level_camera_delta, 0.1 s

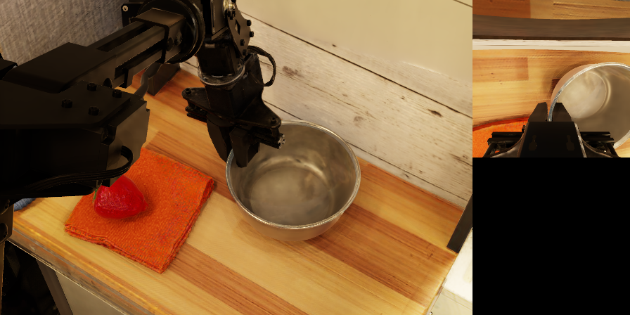R 3 567 409, 17 98 -11, 83 -20 -52, 4. Camera 607, 0 82 58, 100 0 0

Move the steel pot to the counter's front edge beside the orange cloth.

R496485496500500500496
